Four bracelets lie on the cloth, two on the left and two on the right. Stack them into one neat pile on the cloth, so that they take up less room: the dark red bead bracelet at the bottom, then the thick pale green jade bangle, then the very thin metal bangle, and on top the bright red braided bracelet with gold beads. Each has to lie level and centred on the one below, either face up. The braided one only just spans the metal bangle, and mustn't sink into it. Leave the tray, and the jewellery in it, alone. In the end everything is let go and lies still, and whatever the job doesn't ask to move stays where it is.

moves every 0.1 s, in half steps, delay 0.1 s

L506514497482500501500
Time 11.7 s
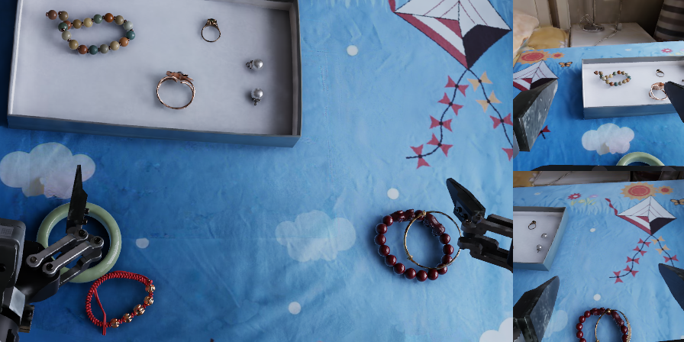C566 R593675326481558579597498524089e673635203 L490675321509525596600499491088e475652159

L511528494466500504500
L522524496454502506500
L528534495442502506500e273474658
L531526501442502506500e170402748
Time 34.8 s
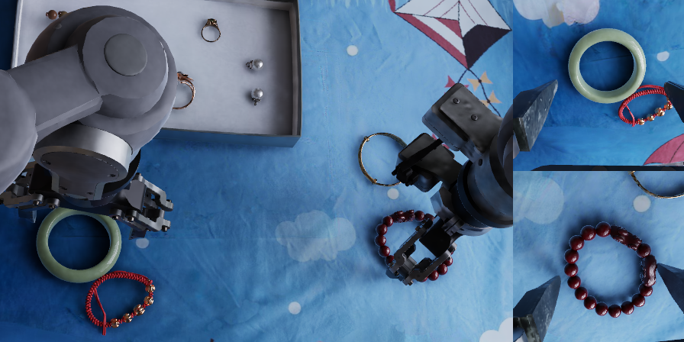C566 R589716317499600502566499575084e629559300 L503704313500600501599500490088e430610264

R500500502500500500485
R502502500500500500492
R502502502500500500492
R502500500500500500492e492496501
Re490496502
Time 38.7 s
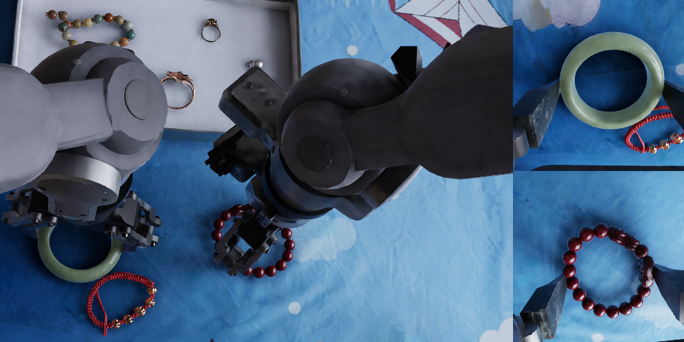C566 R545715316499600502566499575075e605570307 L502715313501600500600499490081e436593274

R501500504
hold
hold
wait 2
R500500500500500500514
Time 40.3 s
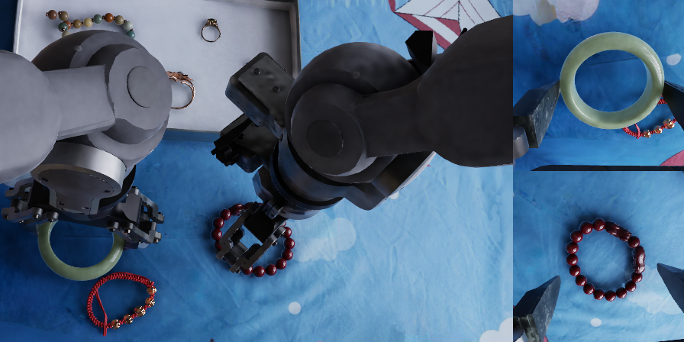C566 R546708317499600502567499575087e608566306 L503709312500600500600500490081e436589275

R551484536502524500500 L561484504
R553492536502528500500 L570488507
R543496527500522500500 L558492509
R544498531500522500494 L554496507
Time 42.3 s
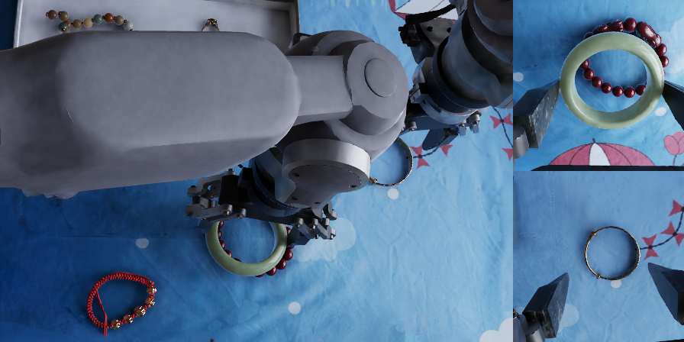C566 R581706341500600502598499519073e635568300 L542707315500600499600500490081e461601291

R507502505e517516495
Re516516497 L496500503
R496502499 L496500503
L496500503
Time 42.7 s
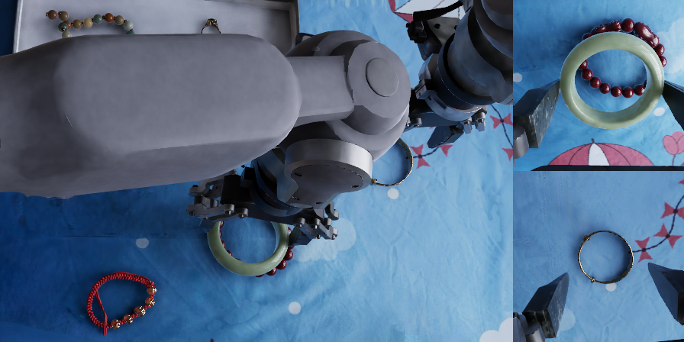C566 R583706342501600502599499517073e637570300 L542707315500600499600500490081e461603290

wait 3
R500516500 L505506503
R500530500 L511510504
R500530498 L515510504
R500524498 L514510502
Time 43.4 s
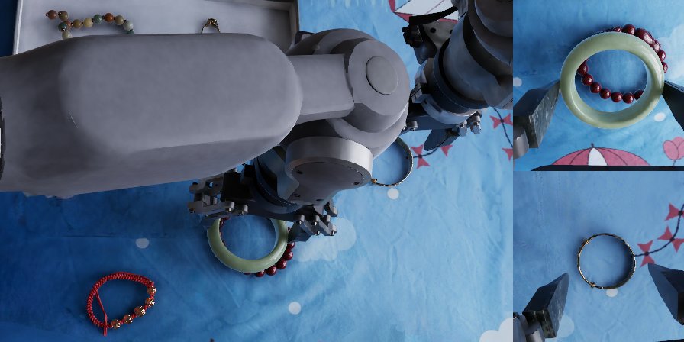C566 R583709343501600502599499517073e636572300 L543708316500600500600500491081e462604291

R498522500e508528501 L511508502
R498520498e510530500 L510508500
R497518496 L508508501
R500514500 L508506501e506516499
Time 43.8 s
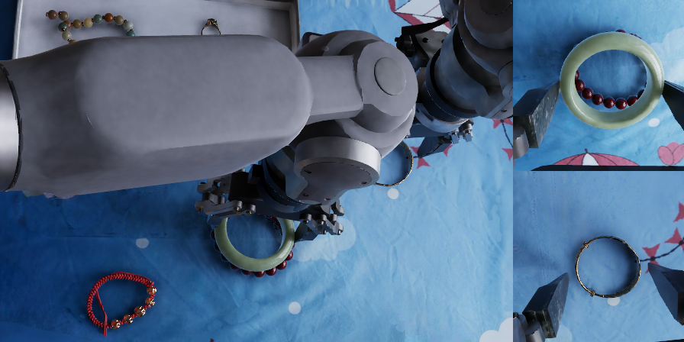C566 R583714342501600502599499517073e637577301 L545709317500600500600500491081e464605291

R498508500 L506508499e504516497
R496504501 L506508497
R496502501500500500480 L504508497
R496502501500500500480e510512496 L504508499
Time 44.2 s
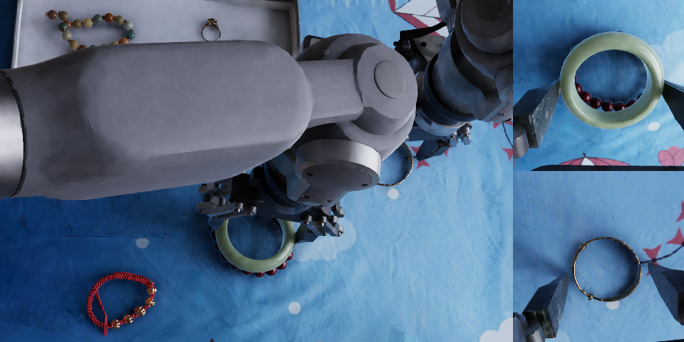C566 R583715342501600502599499517070e637578301 L545711317500600500600500491081e464607291

R496500501500500502485e510512496 L504506497
R498502498500500502493 L504504497
R500502498500500500493 L504504497
R500500498500500500493 L501504496
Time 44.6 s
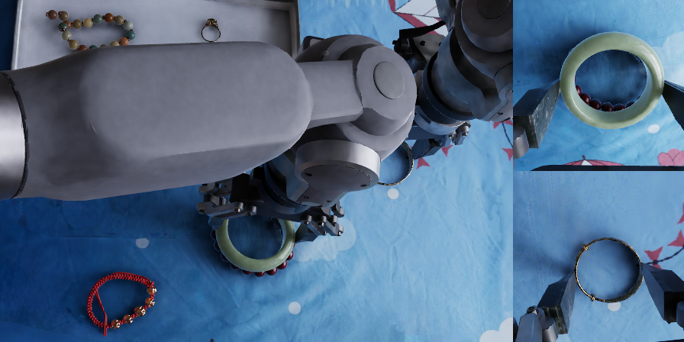C566 R583715343500600502599499517060e638579301 L545711317500600500600500491081e464607291

L501504496
L501504496
L501504496
L501504496
L501504496
L501504496
L501502496
L501502496
L501502496
L501502496500502500514
L501502496500502500507
L500500498500500500506
L502496502
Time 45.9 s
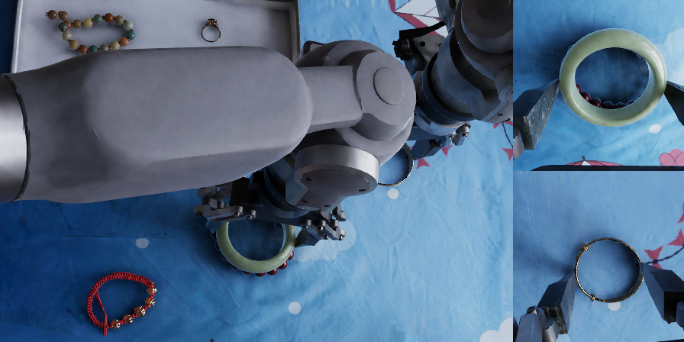C566 R583715343501600502599499517060e638579301 L545712316500600500600500490086e465607291

L502496502
L502496502
L502496502
L502480502
L501462504
R500484500 L501452506
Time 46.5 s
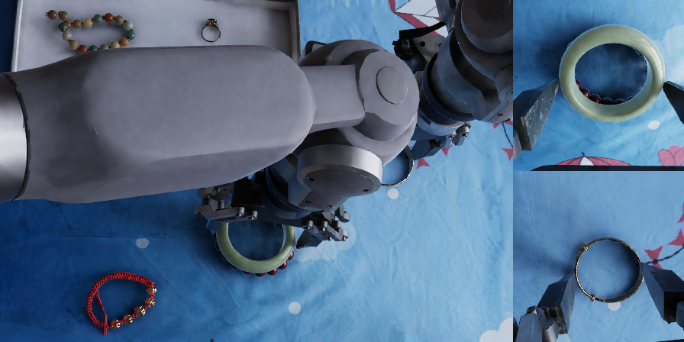C566 R583715343501600502599499517060e638579301 L546710316500600499600500490087e464607291

R500468500 L499452506
R487454496502490500490 L481462495502512500500
R474446488502480500490 L461470486502524500500
R446448468500462500490 L441486473500540500500
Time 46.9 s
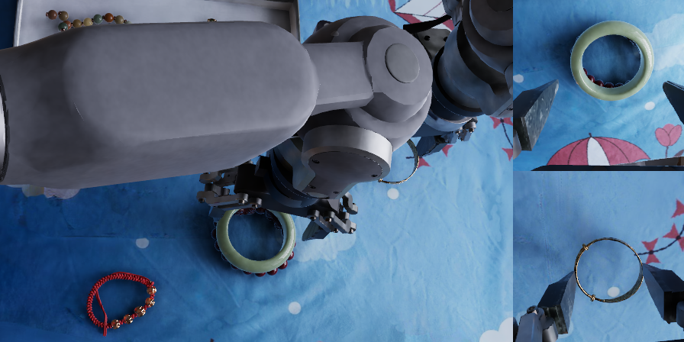C566 R581709341501600502598499521060e638575300 L543702315500600500599500484087e461601291

R426452458500448500490 L434494466500554500500
R408472444500440502490 L424502460500556500500e466376491
R405490443500438502490 L424504456500556500500e507302507
R406502435498436500490e394448522 L397506464503560506496e522314498
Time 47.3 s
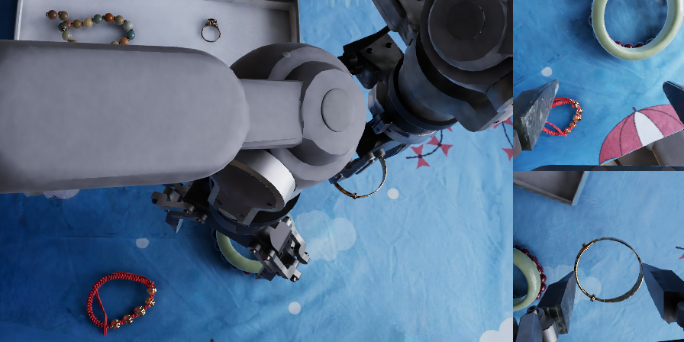C566 R567702332499600502583499555060e632570301 L532702308503600500586497449087e452589287

R415504439502436498490e383448515 L394512461501558508500
R429506451502444498490 L412518460499550506475
R438510456502452498490 L433520463498540502476e489464484
R465506475500476500490e452490502 L462510480498520500483e496476490
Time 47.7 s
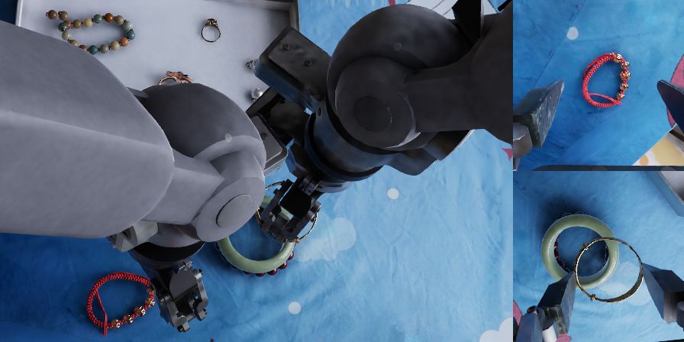C566 R550704320499600502553499585060e614563304 L514705301501600501559500419073e453566286

R486502486498492500490e473490498 L485500492498504500494
R503498508 L499498504
R499498506
R499498504
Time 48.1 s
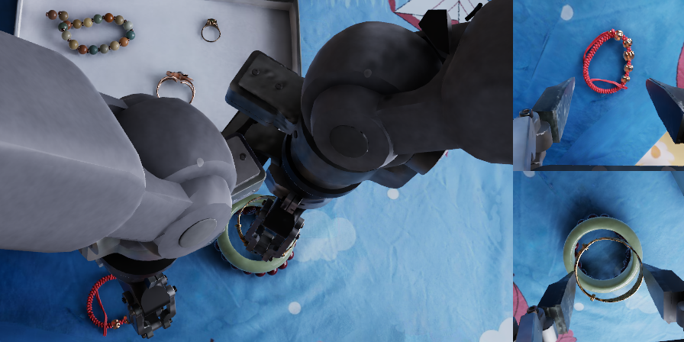C566 R547704317499600501546499589060e609562305 L511706299500600499554499416062e453564285

R499498506
R499498504
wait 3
L500512500500510500500
L502524500500518500500
Re477482496 L503520495500512502500e546482519
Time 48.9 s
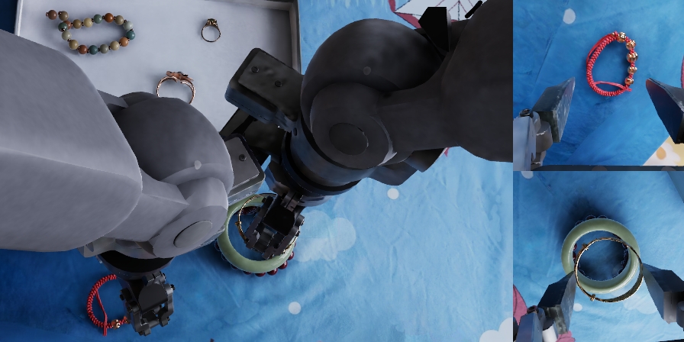C566 R547704317499600502546499589060e608561305 L511707300501600500550500413062e454564285

R493504497508500499490e465478496 L501518496e552474520
R494506499516500497490 L496516501
R494506489512500498490 L494516499
R498506490 L500514498e538486512
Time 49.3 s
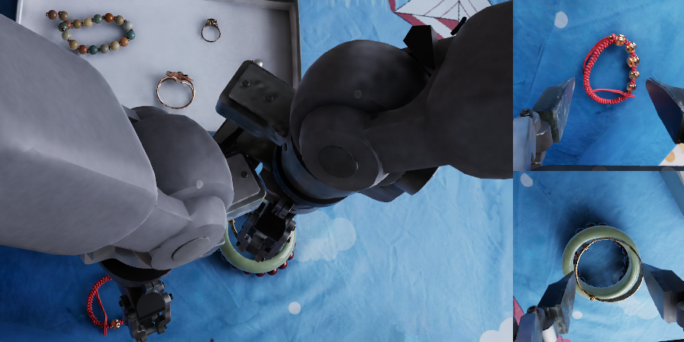C566 R545705318499600508547493588060e603559304 L511711300500600500547500412062e461562288

R501506496 L502516498e545482515
R502506500 L496514501
R502506500 L496512499
R502508500 L500510498
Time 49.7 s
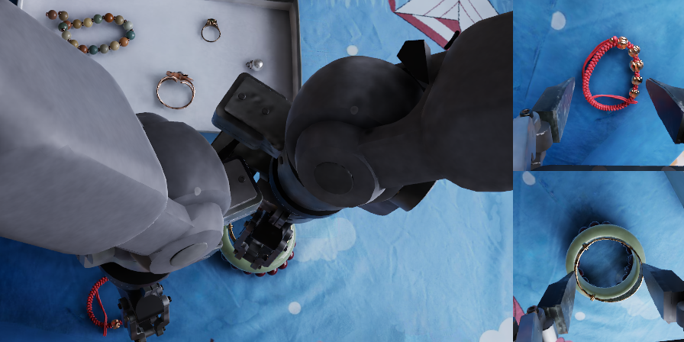C566 R545705317499600509547492588060e602559304 L511713300500600500547500412062e466561290

R502510500 L500506498e519494505
R502508500 L500504500500500500479e519492505
R500504502e507512503 L498500498500500500479
R500502502e507510503 L500500498498500500485
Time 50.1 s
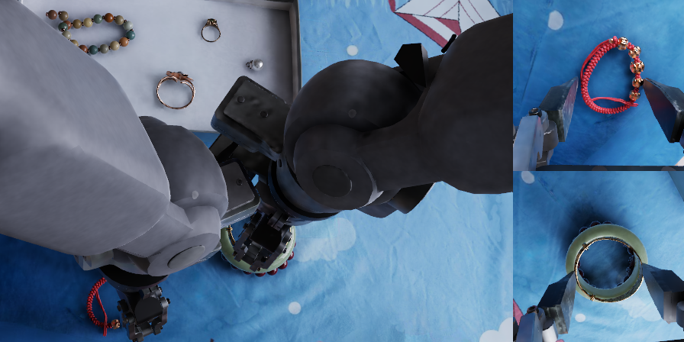C566 R545706317499600510546492588060e602560304 L512715300500600500547500412052e468561291

L500500498498500500493
L500500500500500500493
L500502498500500500493
hold
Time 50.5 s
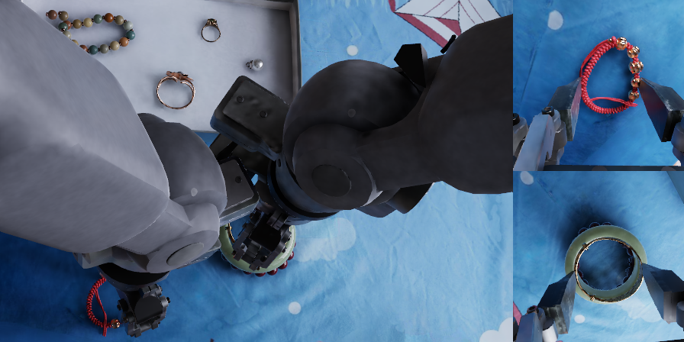C566 R545707317499600510547492588060e603561305 L512714300501600500547499412048e468561291

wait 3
R500502500500500500514
R500500500500500500513
R500500500500500500510
hold
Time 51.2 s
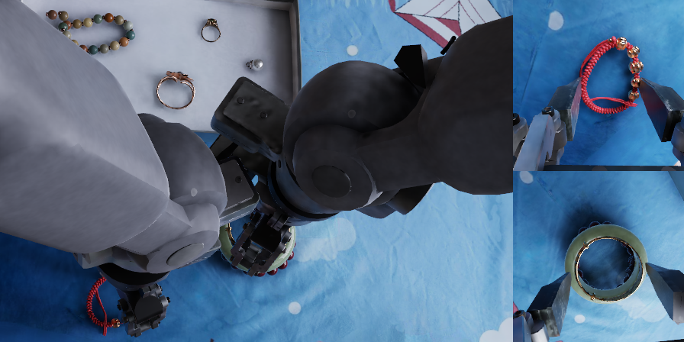C566 R545707317499600510547492588070e603561305 L512714300501600500547500412048e468561291

hold
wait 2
R500472498
R499444496
R518444501 L500484498
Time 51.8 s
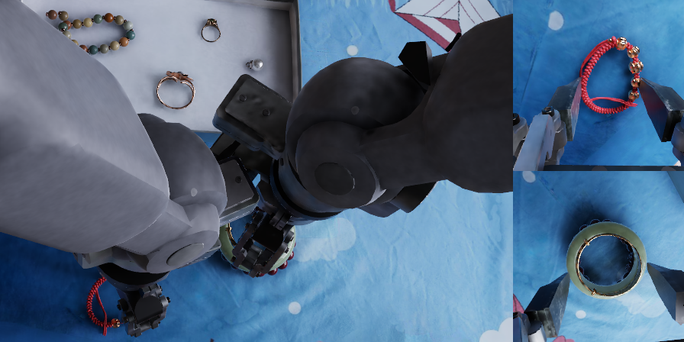C566 R545704316500600509547492588071e605559304 L512714300501600500547500412048e468560291

R541458505 L500468498
R573470502498500498505 L511450506500488500490
R592474503494500499505e554452473 L523442514502478500490
R602480503494502499508e551448467 L541444526504464501490e517464491
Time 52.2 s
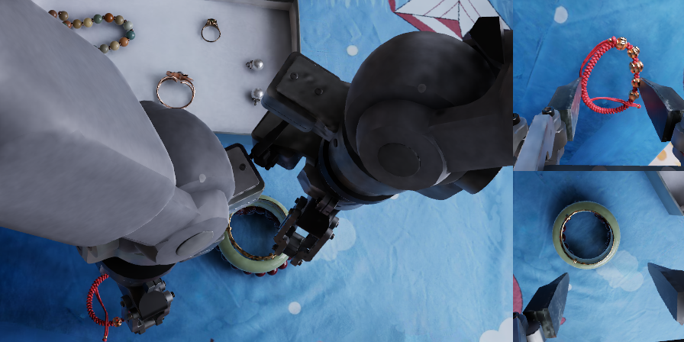C566 R552696317499600510546492588073e612552301 L511710299500600499551499414048e467557289

R607482511496502499506 L552448530502450502490e526472498
R604484505494502501508 L559466535502444500490
R604484505494502501506e538456463 L557484539504440499490
R592486503494502499506e509450466 L557496535502440502490
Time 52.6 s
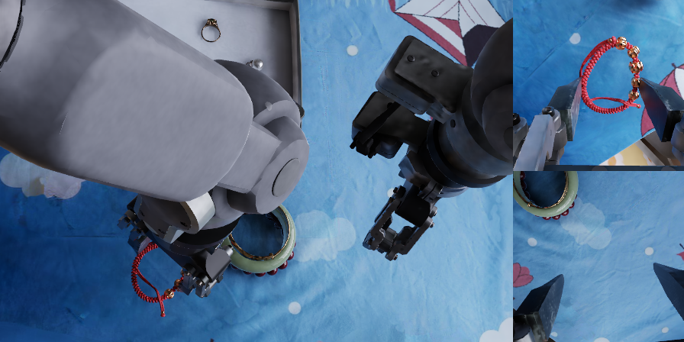C566 R575692319498600504546497589082e625544294 L522700304499600500582501442048e471553289

R585484508 L559500535502442502490e495556521
R547492504 L559502539502440502490e414656516
R516498499e466476493 L568506531499436496490
R499500496e449474498 L570510521497442492490
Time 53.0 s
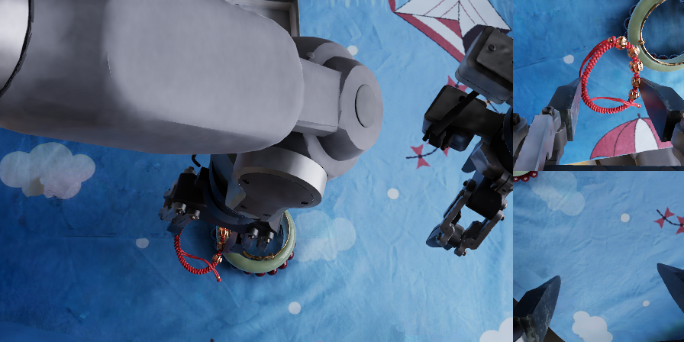C566 R588690320500600503547497588087e628538290 L530700311494600502597506477048e468566292

R508498499 L565510515497452492490e491648493
R504500497 L540504512499474496490e503574495
L519500505499492496490
L507496505
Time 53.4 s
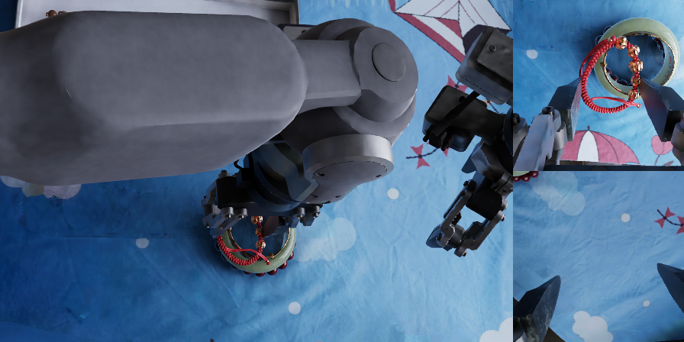C566 R588690320499600503547498588087e622535289 L540702314497600499599503510048e461597291

L505496503
L503496504
L503496504
L503496504
L505496503
L505496503
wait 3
L513500504504502499490
L521504507506502499490
L516504501e506530497
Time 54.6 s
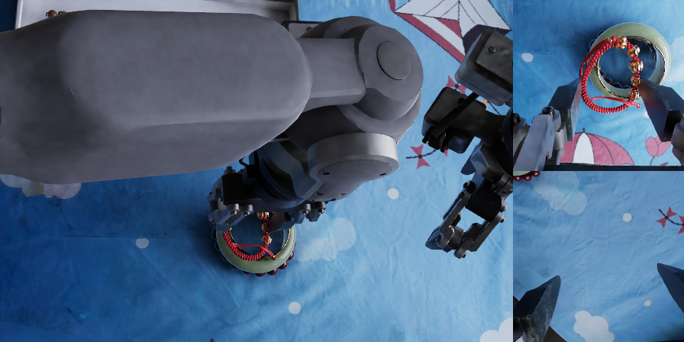C566 R587690319499600503546498589087e622535290 L542702316498600501599502510048e461598292

L512504500504500501490e501536494
L514504502504500499490
L516504501506502499490
L514502502
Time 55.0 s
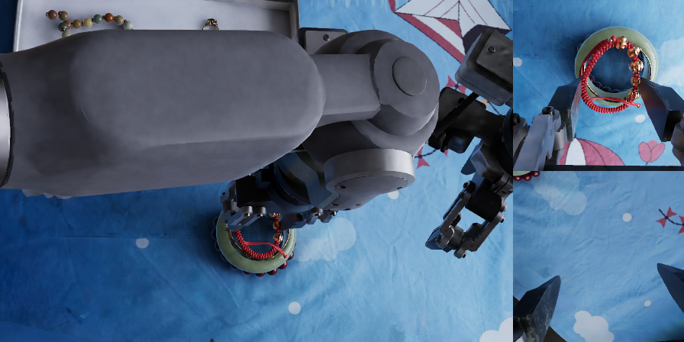C566 R587690319499600503547498589087e622535289 L545703317497600505599502510048e463602291

L508506497e504520497
L502510498e499524494
L499512496
L498510500
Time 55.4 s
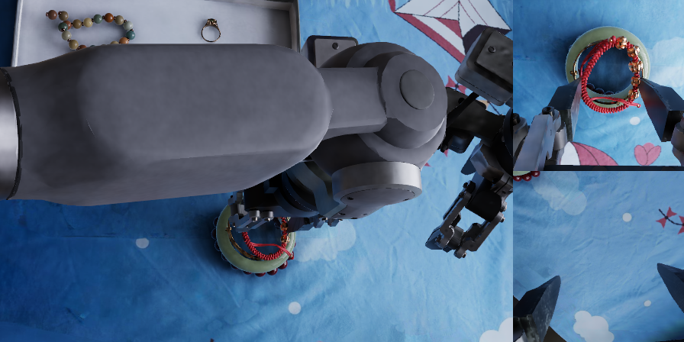C566 R587690319499600503547498589087e622535289 L546704316498600506600502509048e463605291

L498506500
hold
hold
hold
L498502500500500500514
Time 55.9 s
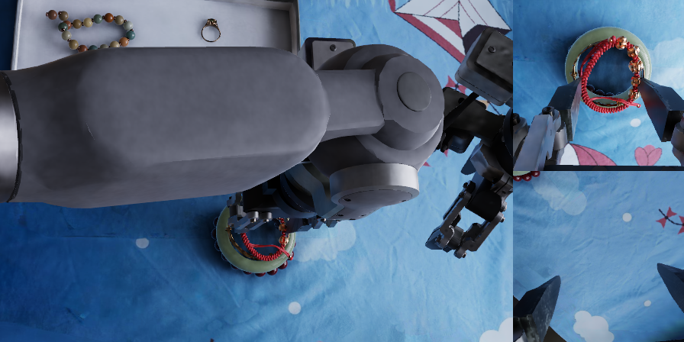C566 R587690319499600503547498589087e622535289 L546705316498600506600502510048e463605291

L498500500500500500507
L498500500
hold
hold
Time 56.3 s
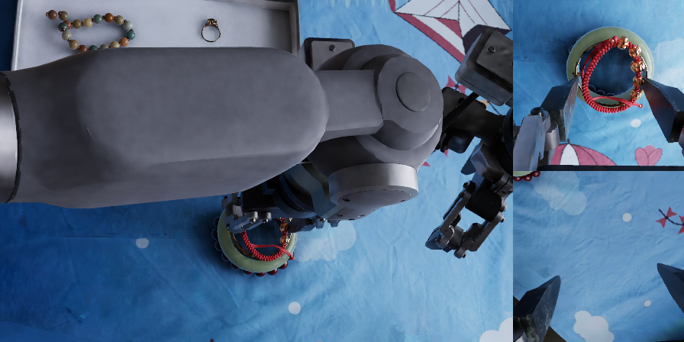C566 R587690319499600503547498589087e622535289 L546705317498600506600502510055e463606291

hold
L500472498
L501442496
L484442501
L459458499
L436478494498500500508
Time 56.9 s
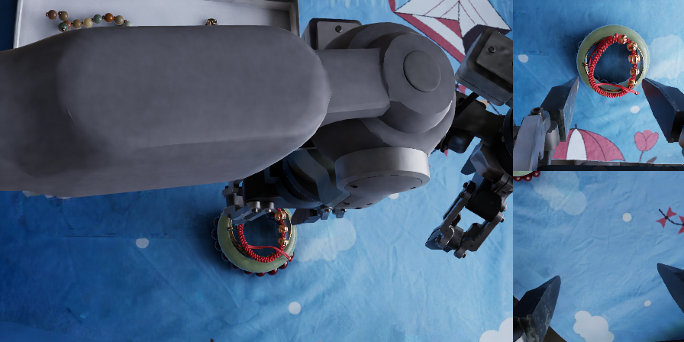C566 R587690319499600503547498589087e622535289 L543696316498600506600502510055e459601290

L434484495498500498508
L434488495498500498506
L434492493498500498512
L434496491498500498510
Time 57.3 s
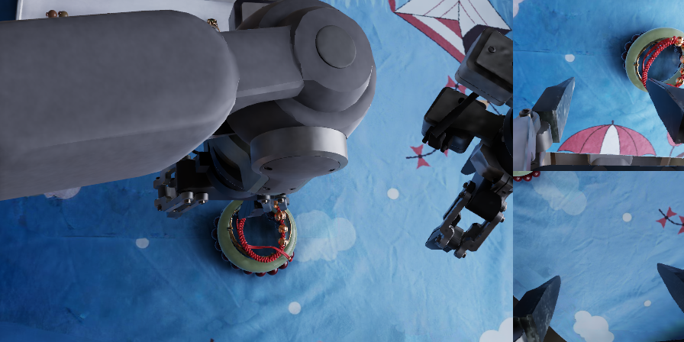C566 R587690319499600503547498589087e622535289 L529693315498600504600501510063e447598283

L432498491498500498508
L432496493498500498512
L436496494498500500510
L447496497498500500507
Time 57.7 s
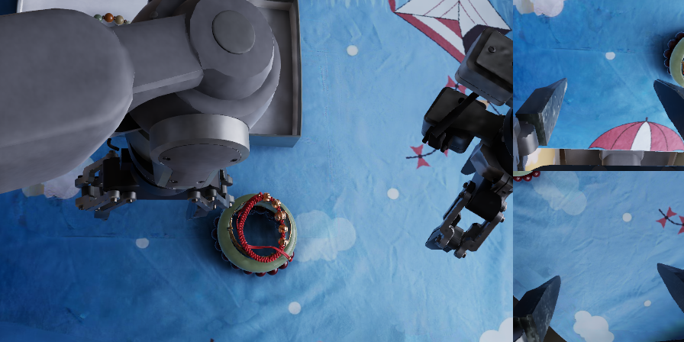C566 R587690319499600503547498589087e622535289 L517693314499600502600500509074e437596276

L461498496
L465498498500500498508
L473498496498500498507
L478498500498500500506e490478491
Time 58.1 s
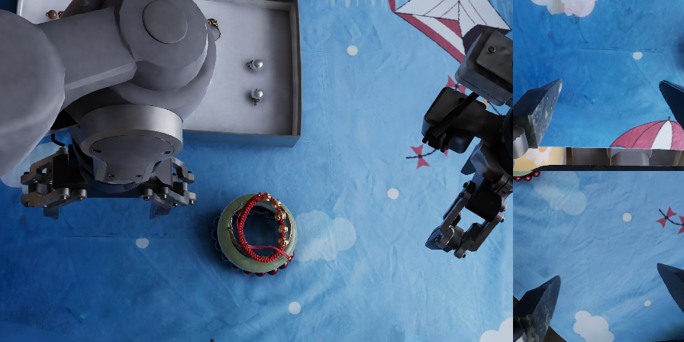C566 R587690319499600503547498589087e622535289 L507693313500600501600500509082e431595270

L484498501e495476497
L480498501
L484500499
L486500498
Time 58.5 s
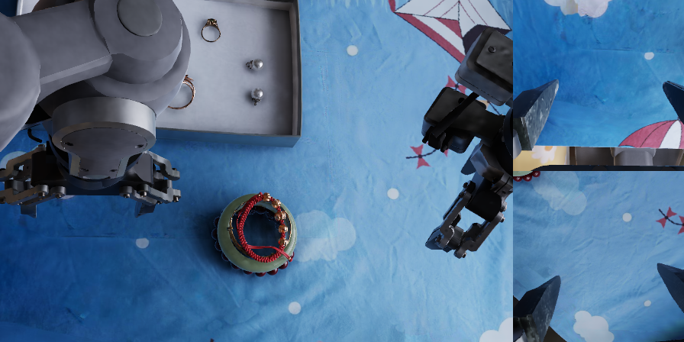C566 R587690319499600503547498589087e622535289 L503692313500600501600500509087e429591268

L486498498
L490498500e497482496
Le500482502
hold
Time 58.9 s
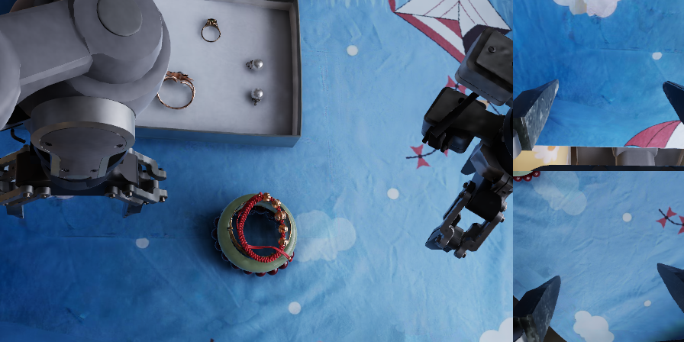C566 R587690319499600503547498589087e622535289 L500692313500600500600500509087e428590266

L504500499
L504500499
L504500499
hold
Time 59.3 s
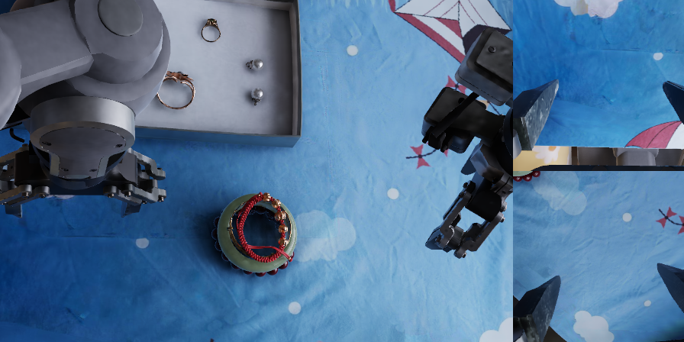C566 R587690319499600503547498589087e622535289 L500692313500600501600500509087e428589267

hold
hold
hold
hold
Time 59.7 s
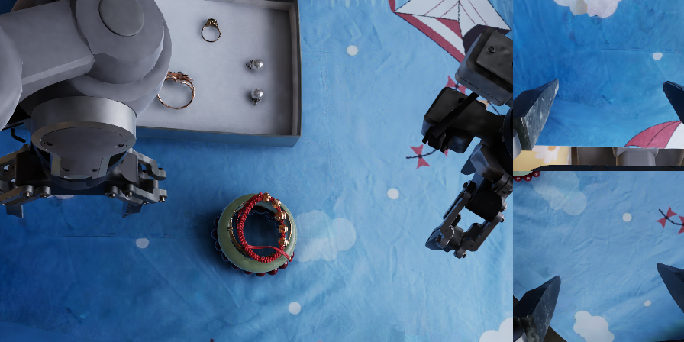C566 R587690319499600503547498589087e622535289 L500692313500600501600500509087e428589267

hold
hold
hold
hold
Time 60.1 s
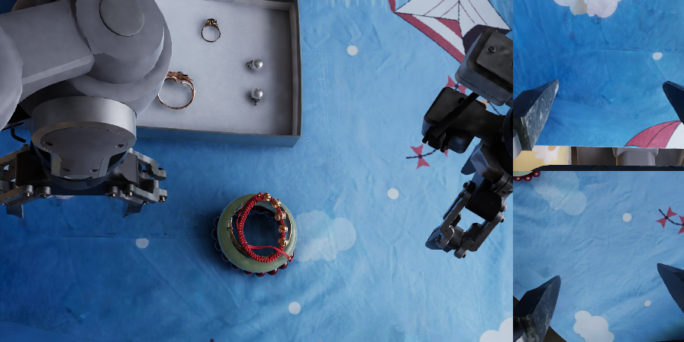C566 R587690319499600503547498589087e622535289 L500692313500600501600500509087e428589267

hold
hold
hold
hold
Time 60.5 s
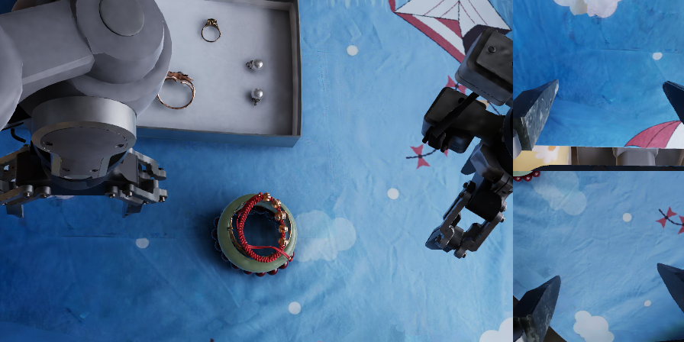C566 R587690319499600503547498589087e622535289 L500692313500600501600500509087e428589267

done
